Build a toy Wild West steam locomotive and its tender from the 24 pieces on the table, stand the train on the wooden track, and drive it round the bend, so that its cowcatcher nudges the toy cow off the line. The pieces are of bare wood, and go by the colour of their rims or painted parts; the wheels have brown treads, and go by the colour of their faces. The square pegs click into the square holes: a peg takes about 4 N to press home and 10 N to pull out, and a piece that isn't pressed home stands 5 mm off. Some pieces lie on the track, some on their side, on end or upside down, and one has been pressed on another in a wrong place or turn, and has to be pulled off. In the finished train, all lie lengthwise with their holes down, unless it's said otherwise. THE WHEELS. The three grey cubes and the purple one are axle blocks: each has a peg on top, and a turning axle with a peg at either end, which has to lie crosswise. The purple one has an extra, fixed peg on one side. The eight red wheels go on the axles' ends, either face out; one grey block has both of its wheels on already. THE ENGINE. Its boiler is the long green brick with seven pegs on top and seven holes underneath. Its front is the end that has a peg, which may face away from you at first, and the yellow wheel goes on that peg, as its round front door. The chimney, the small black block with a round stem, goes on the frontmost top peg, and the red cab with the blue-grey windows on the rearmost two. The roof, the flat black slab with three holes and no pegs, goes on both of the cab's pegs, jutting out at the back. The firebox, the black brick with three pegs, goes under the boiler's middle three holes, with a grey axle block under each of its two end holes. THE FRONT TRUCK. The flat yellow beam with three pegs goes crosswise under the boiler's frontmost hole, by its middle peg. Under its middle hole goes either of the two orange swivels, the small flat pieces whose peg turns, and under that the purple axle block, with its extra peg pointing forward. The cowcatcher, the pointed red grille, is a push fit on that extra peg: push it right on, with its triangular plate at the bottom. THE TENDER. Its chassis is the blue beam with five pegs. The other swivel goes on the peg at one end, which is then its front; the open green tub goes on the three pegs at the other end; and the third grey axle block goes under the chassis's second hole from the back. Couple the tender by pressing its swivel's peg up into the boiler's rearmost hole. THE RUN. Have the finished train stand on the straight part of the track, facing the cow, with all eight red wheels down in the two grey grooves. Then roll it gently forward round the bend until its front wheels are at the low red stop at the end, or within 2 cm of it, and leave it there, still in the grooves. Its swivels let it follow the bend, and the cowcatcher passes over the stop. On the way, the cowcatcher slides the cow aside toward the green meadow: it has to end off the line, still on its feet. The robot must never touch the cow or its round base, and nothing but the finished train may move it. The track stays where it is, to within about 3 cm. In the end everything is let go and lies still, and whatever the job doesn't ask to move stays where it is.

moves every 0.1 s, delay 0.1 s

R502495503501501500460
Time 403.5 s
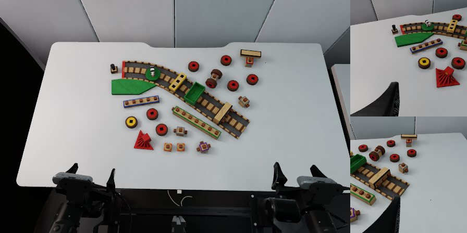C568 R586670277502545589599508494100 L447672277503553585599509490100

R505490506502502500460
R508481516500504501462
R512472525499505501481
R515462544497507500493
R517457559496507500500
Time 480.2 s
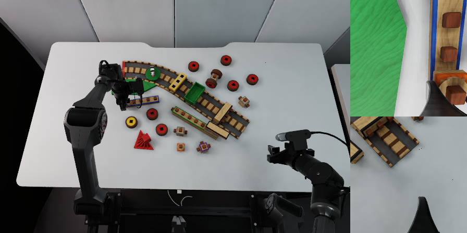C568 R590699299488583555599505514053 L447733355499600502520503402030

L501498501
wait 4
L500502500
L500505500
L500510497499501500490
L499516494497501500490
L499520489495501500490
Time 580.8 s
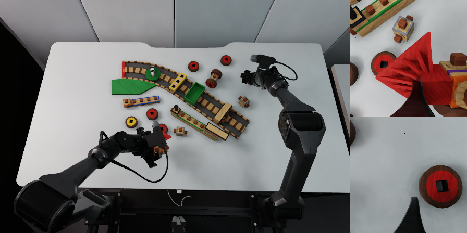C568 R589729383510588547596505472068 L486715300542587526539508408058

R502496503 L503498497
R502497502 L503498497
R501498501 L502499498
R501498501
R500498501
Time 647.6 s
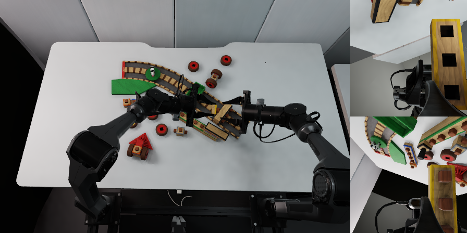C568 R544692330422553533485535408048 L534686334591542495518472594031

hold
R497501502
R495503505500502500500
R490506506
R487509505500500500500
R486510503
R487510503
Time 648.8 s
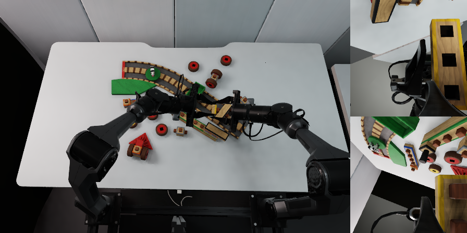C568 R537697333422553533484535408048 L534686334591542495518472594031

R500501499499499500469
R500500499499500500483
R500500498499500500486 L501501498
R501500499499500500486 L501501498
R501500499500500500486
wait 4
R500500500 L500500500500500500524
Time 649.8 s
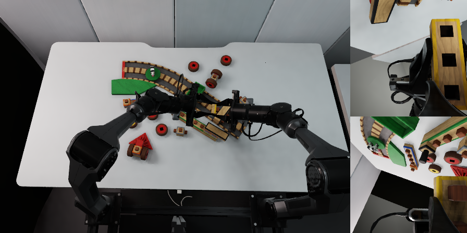C568 R537697333422553533485535408031 L534686335591542495518472594031

R500500501 L500500500500500500524
L500500500500500500516
hold
hold
L500500499
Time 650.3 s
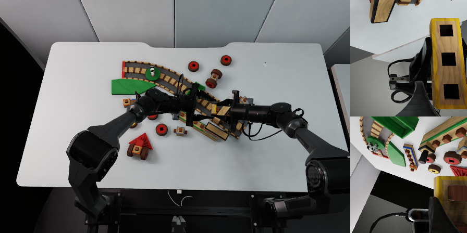C568 R537697333422553533485535407031 L534686334591541495518472594053

L497499498500501500500
L494499498499502501500
L484495497
L475491498
R500500499 L459486500503500502500
R500500499501499499490 L447483502505500503500
R497502498503496497490 L435487506514499508500
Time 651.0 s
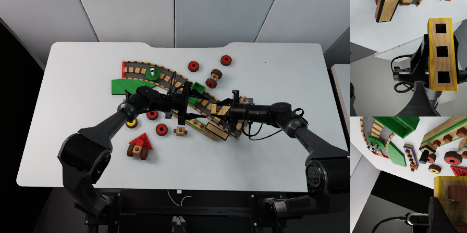C568 R537697333422553533485535408031 L525682335591541494519472594053

R494504497506492495490 L430492509522498513500
R482507497512482491490 L427499507527498517500
R471509496518474487490 L426502504528498520500
R460511493525465484490 L425505501528498523500
R455513492529460483490 L424507499528498526500
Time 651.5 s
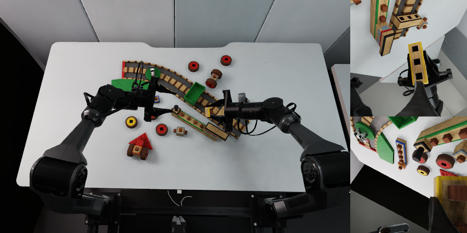C568 R528699332422559521515550415031 L493677337581557514524445580053

R452515491532457483490 L424509495527499528500
R451516490534456484490 L424510492526499530500
R450515488535456486490 L424512487524500533500
R449515488535455487490 L425513483522500534500
R448514486536455489490 L426514478519501536500
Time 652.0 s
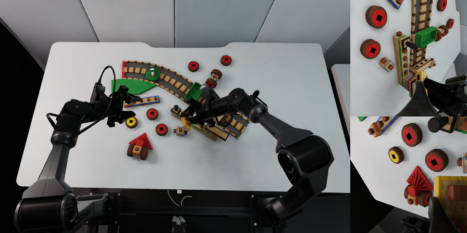C568 R507706328430571500568567471031 L464679332556574537548434558053

R448513485536455490490 L427514475516501538500
R447512483537455492490 L429515470513501539500
R445511482537455493490 L430515467511501540500
R443510478537455495490 L433515462507502541500
R442509475537455496490 L436515459503502542500
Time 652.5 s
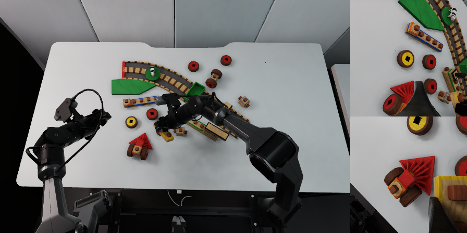C568 R484712320443582493569552550031 L438685319517583552578456544053

R441507472536455498490 L443514458500502540500
R440505469536456500490 L449513458497501537500
R454507474527467501490 L461510467497500529500
R467510481519478502490 L470507475497499522500
R482509491510490502490 L480503485498499514500
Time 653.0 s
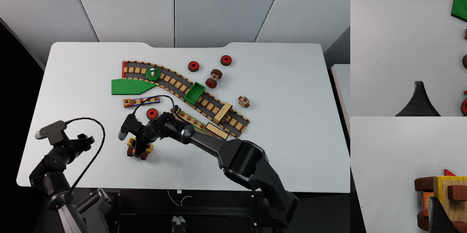C568 R462717306450587495528521594031 L421692303482584551591494542053

R491507500505496502490 L486501491499499510500
R495501504503499503490 L490500496500499506500
R495497504503500503490 L492499498501498505500
R495495504503501503490 L493499499501498504500
R496496503502501503490 L494499500501498503500
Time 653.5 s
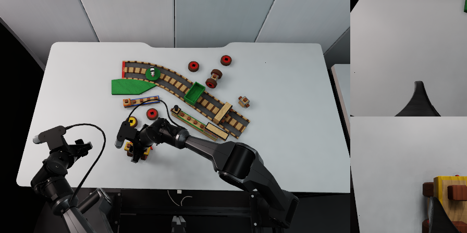C568 R461720306451587496524518595031 L419693301477583550591500542053

R496496503502501503490 L494499500501498503500
R497496503502501502490 L494499500501498503500
R497496502 L495499500
R499497501 L497499500
R499497502
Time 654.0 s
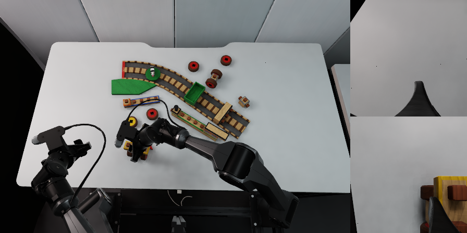C568 R460719307449586497524517595031 L418692301474582551590502543053

R500498501
R500498501
R500498500
R500498500
hold
hold
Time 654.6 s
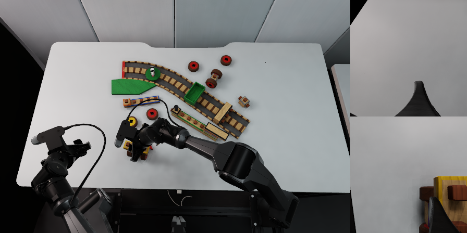C568 R460719307449586498524517595031 L418692301474582551590502544053

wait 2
R501501502
R502501504499501500490
R502502503
R501502502
R501503501
R501504501
R501504501
R501504501
R500503500
R499503498
R499504499
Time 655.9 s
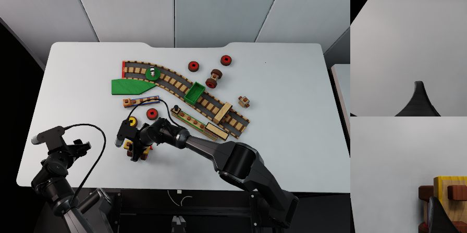C568 R461719307449586498525517595031 L418692301474582551590502544053

R499504499
R499504499
R499505499
R498505499
R498506499
R498506499
R498505500
R499504500
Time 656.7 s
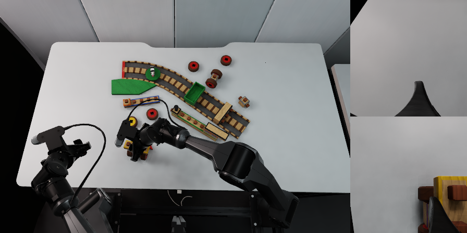C568 R461720307449586498525517595031 L418692301474582551590502544053

R499504500
R498503500
R499502500
hold
hold
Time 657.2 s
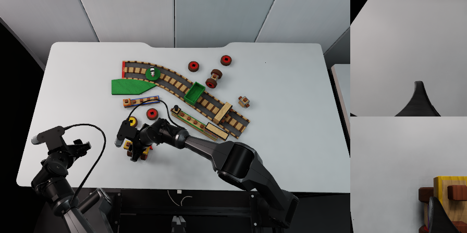C568 R460721307449586498526518595031 L418692301474582551590502544053

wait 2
R500503499
R500506499
R506517496500498497490
R512527493498497493490
R518534491497496490490
R524543488496496487490
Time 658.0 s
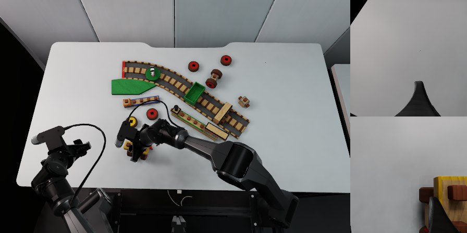C568 R460722307449586498525517595031 L418692301474582551590502544053

R523540488496496488490
R521536489496497489490
R512519494498499494490
R502502499500500500490
R500500499500501501490
R500498500500501501490
hold
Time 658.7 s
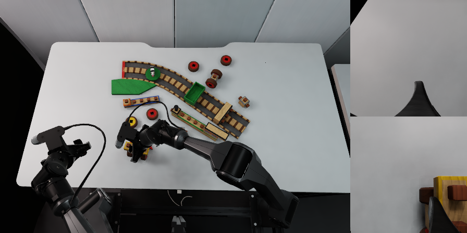C568 R460723307449586498525517595031 L418692301474582551590502544053

hold
hold
hold
R502496499499500499490
R503493498499500498490
R502477497
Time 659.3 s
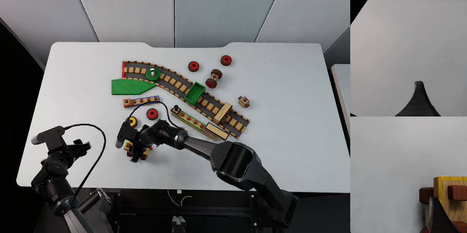C568 R460723307449586497525518595031 L418692301474582551590502544053

R501462497499498499490
R514441505502497504490
R527426512505496507490
R551435516507495507490
R570452518507494506490
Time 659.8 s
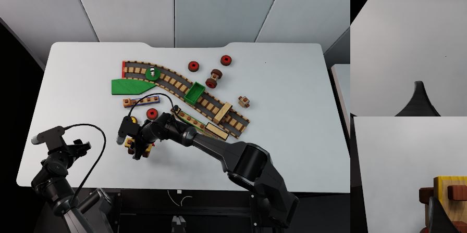C568 R468703308446584498521516596031 L418692301474582551590502544053

R583482511505492502490
R586501506504491500490
R582519498503492499490
R578530493501493498490
R562538491499494498490
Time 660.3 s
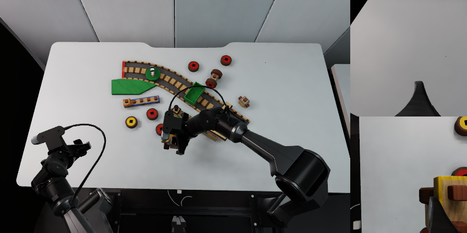C568 R504705308447585495512513598031 L418692301474582551590502544053

R549541491497495497490
R528537494498497499490
R514532496499498499490
R505525498
R502519498498499500490
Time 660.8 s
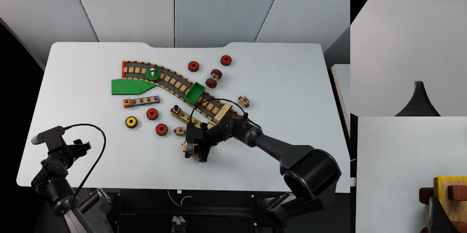C568 R517719305450586491509515598031 L418692301474582551590502544053

R501512499
R501508498
R501504498
R501503498
R501502498
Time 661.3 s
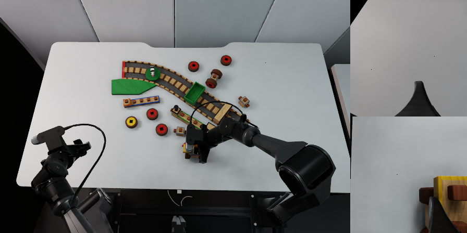C568 R517722305450586491508516598031 L418692301474582551590502544053

R501502498
R501502498
R501501498
R501501498
R500500498
R500500498
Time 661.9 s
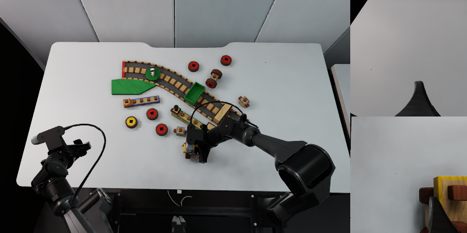C568 R517723305450586490508516598031 L418692301474582551590502544053

hold
hold
hold
hold
hold
R500500500500500500524
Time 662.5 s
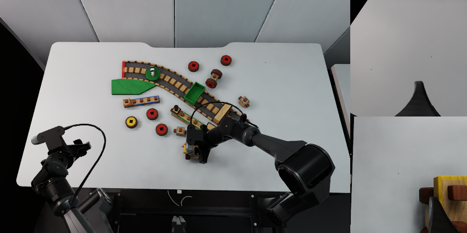C568 R517723305450586489508517598031 L418692301474582551590502544053

R500500500500500500524
R500500500500500500516
hold
hold
R501500499
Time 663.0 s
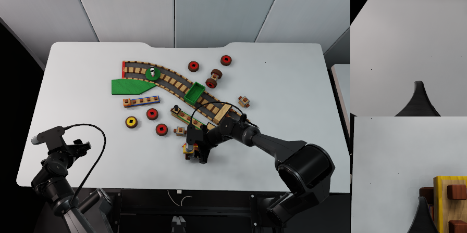C568 R517723305450586489508517598054 L418692301474582551590502544053

R503497498499500499500
R506494498
R512485503
R517475509502502499500
R525468531506510499500
R531465550509517499500
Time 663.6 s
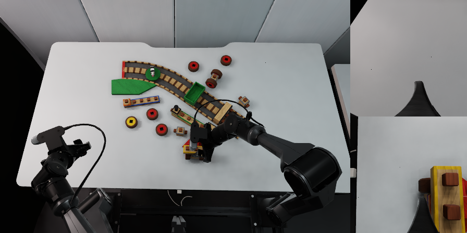C568 R522717307450586490511517598054 L418692301474582551590502544053

R539472565510523497493
R545478570509525496493
R551487568506526494500
R555492567505526494500
R559501562503526493500
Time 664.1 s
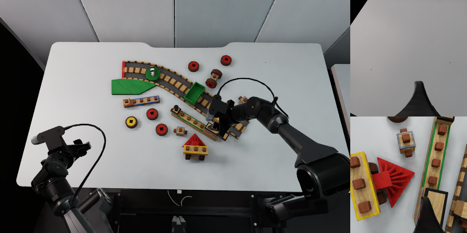C568 R542708333456589516544506589047 L418692301474582551590502544053

R563507559501526493500
R566515554499525493500
R567519551498525493500
R563527544497523494500
R558532539497520495500
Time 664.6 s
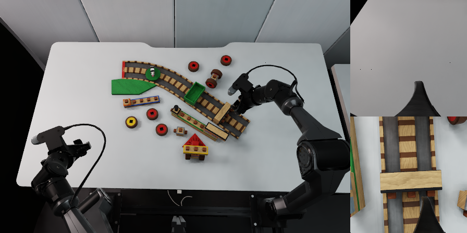C568 R566714350470592524570504571047 L418692301474582551590502544053

R541531528498514496500
R525528519499509497500
R510519511501504498500
R501511508
R500504506
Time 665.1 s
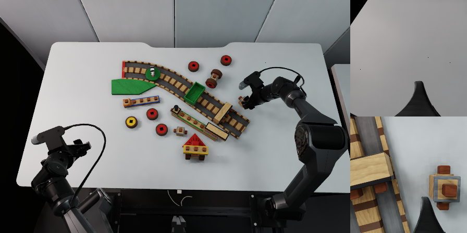C568 R579726357477595523581505558047 L418692301474582551590502544053

R500501505
R499501504
R499501503
R499501503
R499501503
R499501502
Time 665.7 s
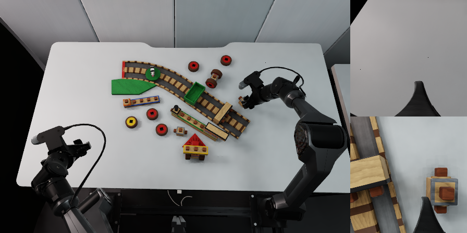C568 R579726359478594525581504558047 L418692301474582551590502544053

hold
hold
hold
hold
R499504502
R499507505
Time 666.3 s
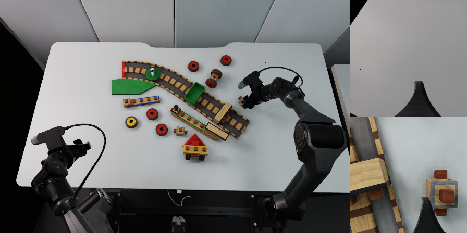C568 R579727359478594525581503558047 L418692301474582551590502544053

R497513506
R496515508
R496514509
R496512509
R497508508
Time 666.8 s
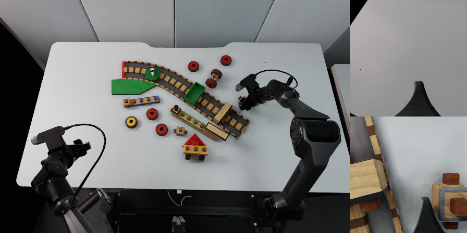C568 R578734360479595523582504558047 L418692301474582551590502544053

R497505507
R498501506
R498499506
R499498505501499501469
R499497505501499501469
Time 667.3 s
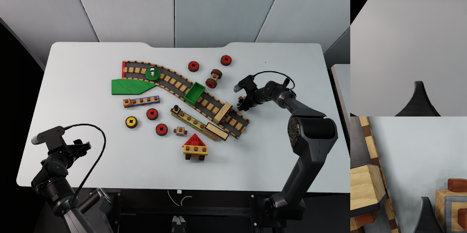C568 R577736360479595524582504558033 L418692301474582551590502544053

R499497504501499500483
R500497503501499500486
R500497502501499500486
R500498502500499500486
R500498501
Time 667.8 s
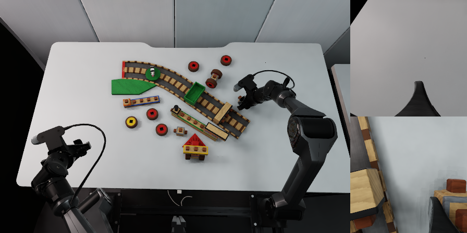C568 R577736361478594525581503558031 L418692301474582551590502544053

hold
hold
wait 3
R500497498
R500493497498500500490
R501479496
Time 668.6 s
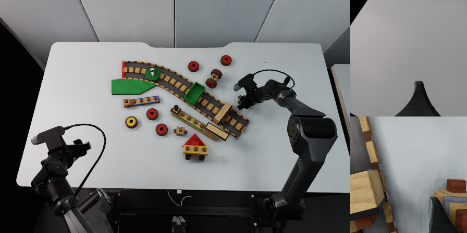C568 R577736361478595524581504559031 L418692301474582551590502544053

R502465498
R483452503502500499490
R463445508505499499490
R440450506506497500490
R426457502506496501490
